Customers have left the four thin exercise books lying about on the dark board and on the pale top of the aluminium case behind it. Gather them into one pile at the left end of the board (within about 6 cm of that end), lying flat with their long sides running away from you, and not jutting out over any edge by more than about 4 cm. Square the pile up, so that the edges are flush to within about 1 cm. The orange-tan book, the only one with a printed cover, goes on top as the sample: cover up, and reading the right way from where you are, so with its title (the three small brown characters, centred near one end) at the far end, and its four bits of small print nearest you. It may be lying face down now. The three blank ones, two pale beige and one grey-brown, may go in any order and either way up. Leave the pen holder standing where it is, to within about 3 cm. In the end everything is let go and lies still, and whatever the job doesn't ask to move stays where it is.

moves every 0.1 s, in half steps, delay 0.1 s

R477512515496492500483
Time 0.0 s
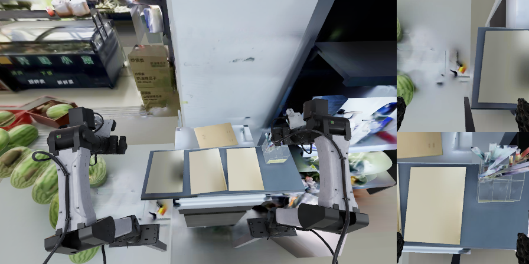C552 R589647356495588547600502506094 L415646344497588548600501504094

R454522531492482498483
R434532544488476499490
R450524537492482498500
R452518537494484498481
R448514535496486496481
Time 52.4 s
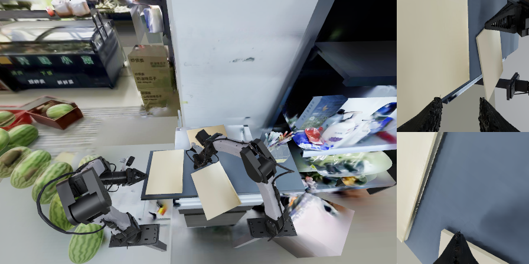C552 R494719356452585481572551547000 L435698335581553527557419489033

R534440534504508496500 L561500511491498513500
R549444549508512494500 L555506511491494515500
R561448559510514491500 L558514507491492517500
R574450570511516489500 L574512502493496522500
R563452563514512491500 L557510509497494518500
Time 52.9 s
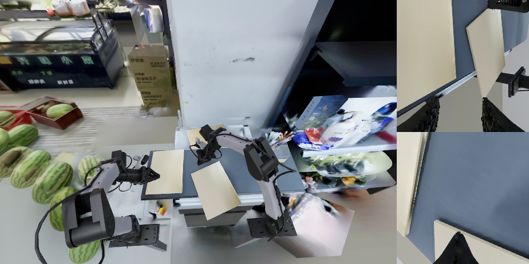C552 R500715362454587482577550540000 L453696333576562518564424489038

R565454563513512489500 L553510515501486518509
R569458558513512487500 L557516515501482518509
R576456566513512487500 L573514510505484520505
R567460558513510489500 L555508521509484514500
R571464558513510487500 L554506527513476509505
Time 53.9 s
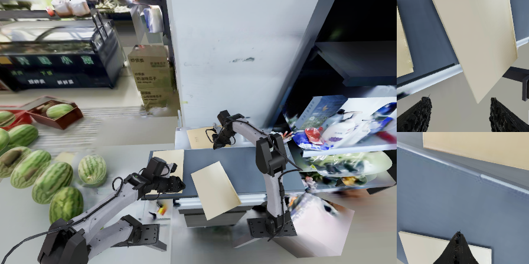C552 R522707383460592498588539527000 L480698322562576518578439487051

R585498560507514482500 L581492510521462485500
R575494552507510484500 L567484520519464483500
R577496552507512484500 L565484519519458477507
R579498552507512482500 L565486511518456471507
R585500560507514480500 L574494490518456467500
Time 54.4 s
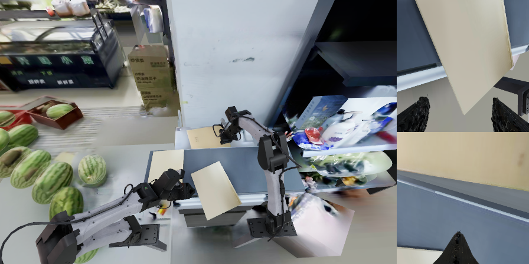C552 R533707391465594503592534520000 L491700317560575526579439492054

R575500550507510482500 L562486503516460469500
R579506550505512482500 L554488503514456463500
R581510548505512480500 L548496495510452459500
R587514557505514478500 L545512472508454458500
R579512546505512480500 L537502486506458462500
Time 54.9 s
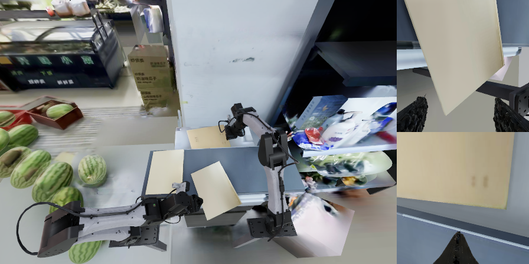C552 R543709401471595508595528513000 L500704307562569537575434497058

R570516536503510482500 L524498493508456456500
R560522527503508484500 L511500489507454452500
R556528531503508484500 L500520470505456452500
R548520527503506486500 L503506486504462458500
R539528526505506488500 L511504511502464458500
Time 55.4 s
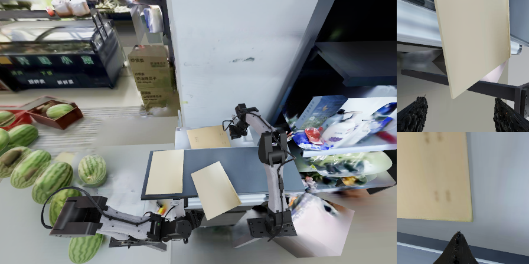C552 R552716406478597509598521506000 L500715294563562546569427504058

R529528524508504492500 L517504525502468458500
R525524521510502491500 L515508521502474466500
R525538517508502492500 L517502519502480470500
R525542515506502492500 L527486519500484466500
R523538519506502492500 L523490519500486470500
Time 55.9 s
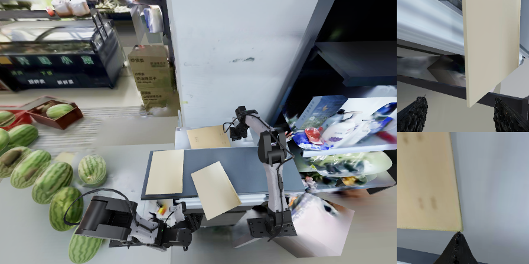C552 R554721407480597509598520505000 L501722295562558553563423510058

R523536519508502492500 L519492519501488474500
R525532517506502492500 L519488521501488476500
R525526515506502492500 L515486521501488478500
R523516517506502494500 L515486521501490482500
R523512515506502494500 L519488519501492482500
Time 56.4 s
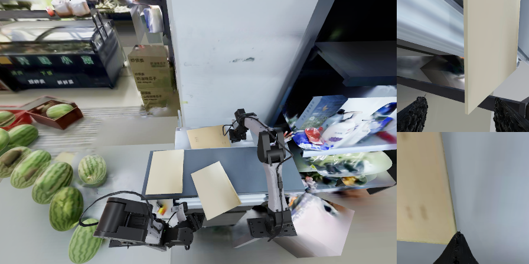C552 R554726407480597510598520505000 L503724296564555554559420511058

R523510513506502492500 L521492521501492484500
R525510511504502492500 L525492519501494484500
R525508511504502492500 L527486515503496482500
R525508511504502492500 L525480511503496482500
R525508511504502492500 L521480509503496482500
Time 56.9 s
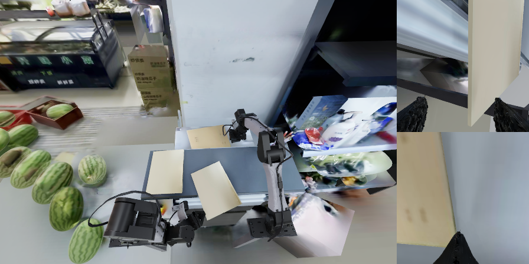C552 R554726407480597510598520505000 L504726298563555555559420512058

R525508511504502492500 L519478509501496484500
R525508511504502492500 L517480509501496484500
R525508511504502492500 L517482509501494484500
R523508509504502494500 L515480509501494484500
R516506507 L515480509501494484500
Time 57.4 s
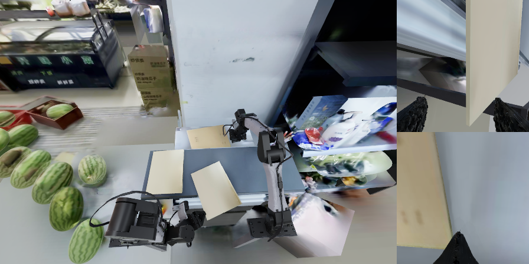C552 R555727408481598511598518504000 L504725298563555555559420512058

R508504504 L515480509501494484500
L515480509501494484500
L515480509501494484500
L515482509501494486500
L512484507501494488500
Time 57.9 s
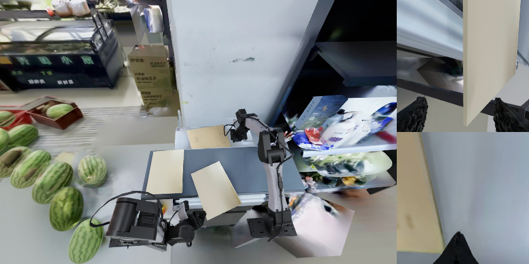C552 R557727409483598512598517504000 L505725298564554555558419512058

L510484507501496490500
L508486508501496490500
L506488508501496490500
L506488506502496492500
L504488504502496492500
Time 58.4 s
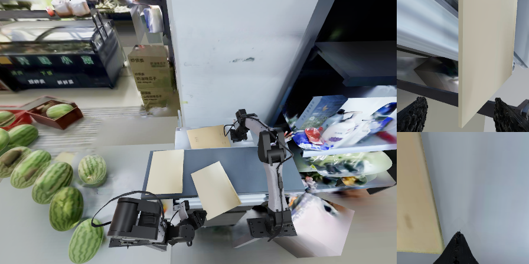C552 R557727409483598512598517504000 L505724299565553555556418512058

L504488504502496492500
L504488506502496492500
L504488504502496492500
L504488504502496492500
L504488506502496492500
L504488506502496492500
L504488504502496494500
L504490504502496494500
R500504498 L504490506502496494500
R498508496 L504490506502496494500
R496512496 L504490504502496494500
R496510498 L504490504502496494500
R498508502 L504490504502496494500
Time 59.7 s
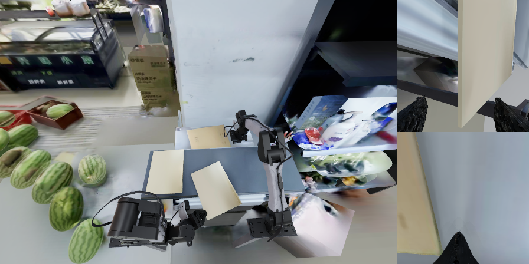C552 R557729408483598511599517504000 L506724299565552555556418512058

R496506502 L504490504502496494500
R496504504 L504490506502496494500
R496506504 L504490504502496494500
R496506504 L504490504502498494500
R496508504 L504492502502498494500
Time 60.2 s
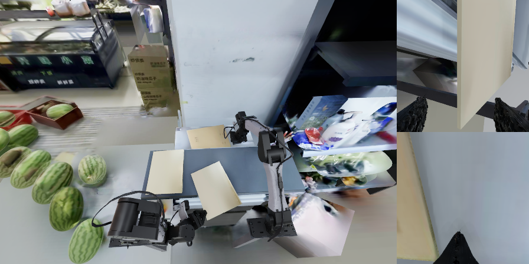C552 R557731407483598512599517504000 L505724299565552556555418512058

R496512502 L504492502500498494500
R498514500 L502494502
R500500500 L502494502
L502494502
R500498500 L502494502
R500496498 L502494502
R500494498 L502494502
R500494498 L502494502
R500492498 L502494502
R500490496 L502494502
R500488496 L502494502
R500486496 L502496502
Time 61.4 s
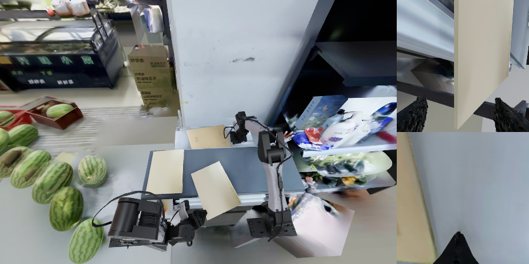C552 R557731408483598512598517504000 L506723299565551556554417512058

R500486496
R500486496
R500486496
R500486496
R500486498
R487486489
R473488481
R462490472
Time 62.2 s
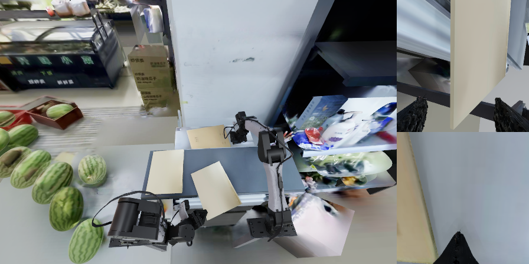C552 R557731408483598513599517505000 L506723299566550556553416513058

R450490463496500502500
R442490459494500504500
R440494463492502506500
R436496465492502506500
R434496467492504508500
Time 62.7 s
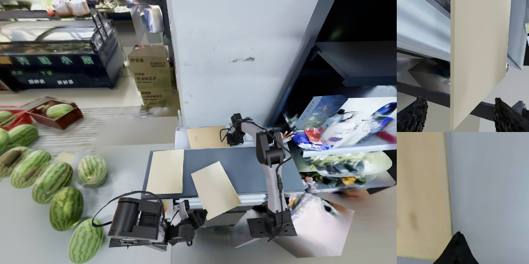C552 R552731404485598513599514506000 L506723300566550556553416513058

R428498468490502509500
R426498470491502511500
R424500472491502511500
R431502478489504511500
R435504481489506511500
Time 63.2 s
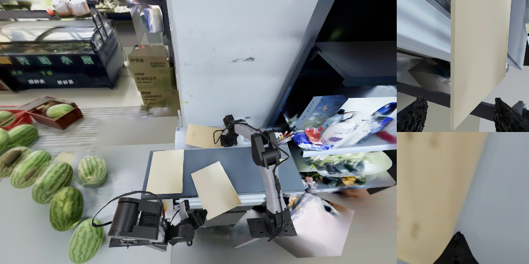C552 R541731401485598512599515508000 L506723300566550556553416513058

R431504482487504511500
R429502480487504511500
R427506482489504511500
R427508482491504511500
R429510482491504511500
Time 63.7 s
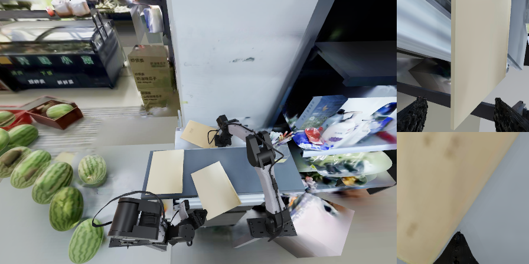C552 R531731401483598511598516507000 L506723300566550556553416513058

R427512484493504510500
R427514484493504510500
R425518484493504510500
R425516484493504510500
R427514482495504510500
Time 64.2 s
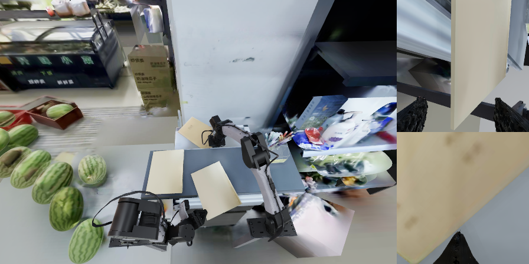C552 R522731400481597512598518507000 L506723300566550556553416513058

R427516482497504510500
R431514482497506510500
R433514482497504510500
R439516481495504510500
R449520481492504508500
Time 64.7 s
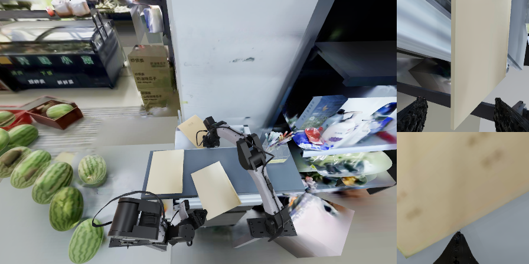C552 R514731400480597516598520506000 L506723300566550556553416513058

R455518480492504508500
R457518480492502508500
R457518478492502508500
R453518478492502508500
R451516477492500508500
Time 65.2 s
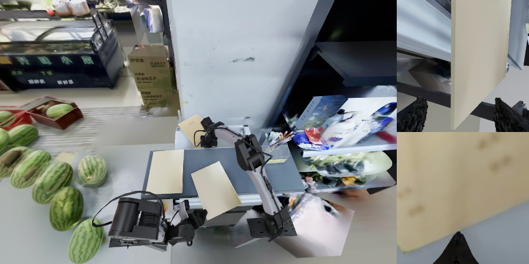C552 R510731401478596518598521505000 L506723300566550556553416513058

R457516476492500506500
R463516476490500507500
R469516476490500507500
R471516478490500507500
R471518478490500507500
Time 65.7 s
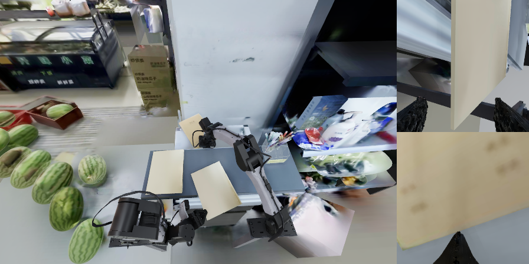C552 R507731401478595520597522506000 L506723300566550556553416513058

R500500500500500500500
hold
hold
hold
R496500498
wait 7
R504472496500500500505 L504504506
R512442493 L511508511
R512442493 L513506511
R517420511508496500500 L526502509
R521398527514492499500 L536498508502508496500
R531394552524484499500 L540502508502508498500
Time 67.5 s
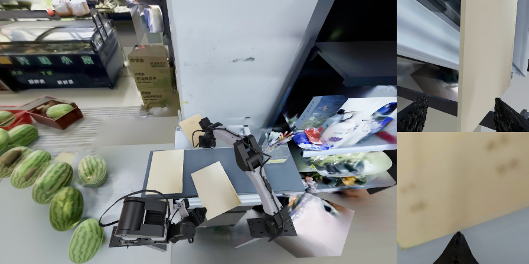C552 R507731400478596519598521507000 L506725303563551559554417515058

R538396582536480500500 L540502508502510498500
R538408582538482502500 L536498502500510498500
R543414590542480502500 L534498502500510498500
R536412602550478503500 L532500502500510498500
R529412601550480503500 L530504500500510498500
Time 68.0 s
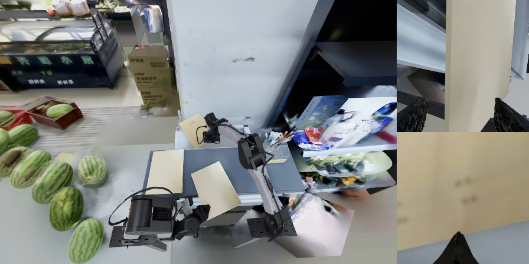C552 R514727409477594525597519518000 L510726306563550560553416514058

R532416606554480503500 L528504499500510498500
R536422608554480503500 L528500499500510498500
R531428600552480503500 L528496497500510498500
R534438602552480501500 L524496495500510498496
R532450606554478501500 L518498491500510498500
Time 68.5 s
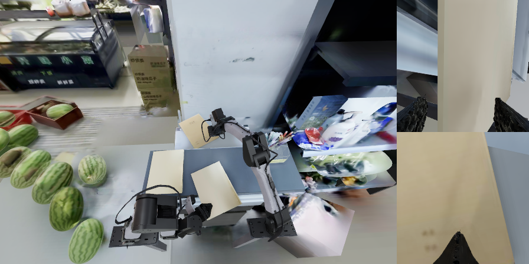C552 R521723424473587542594514532000 L513727308563550560553416514057

R523458593548480501500 L514500491500510500500
R517480589546480502500 L514500491500508500490
R513504585544480500500 L512500491500508498495
R504522566534482500500 L520496493502508492490
R499526548526488503500 L526494497505510484490
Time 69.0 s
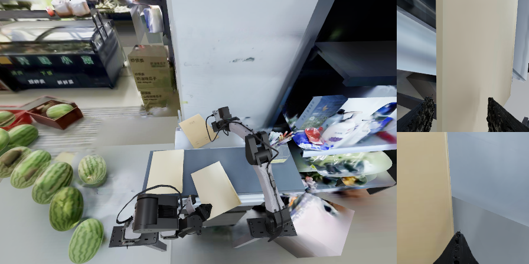C552 R527721437470577556591505542000 L513727308563550559553416514047

R496508536520492505500 L536486500509510474490
R494496530520494507500 L544474502512512465490
R495488526516494505500 L542458498510510469490
R497490520514494505500 L540446496509510474490
R499490518510496505500 L534436494505510480490
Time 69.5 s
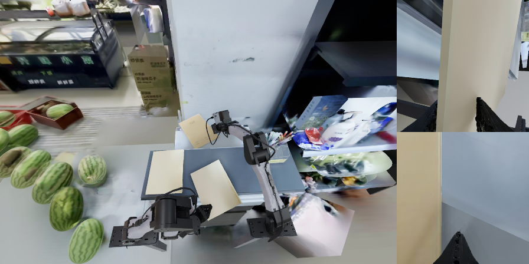C552 R527728440469574560589501546000 L515729309568541560545411510027

R499486518510496505500 L530434492503508488490
R499488516510496503500 L530420490504508492490
R501488516510496503500 L528418491502508498491
R501488516510498503500 L524416491502508504493
R501488516510498505500 L519416489502508506495
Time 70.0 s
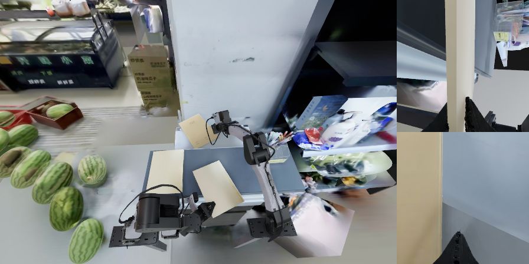C552 R527728440468573560589501546000 L520715309572533561536407508009

R501488516510498505500 L515440489500508508495
R501488516510498505500 L506442496501510512500
R501488516508498504500 L502436504501512514500
R501486516508498504500 L502428506503514512500
R501486516508498504500 L495428522505520514505
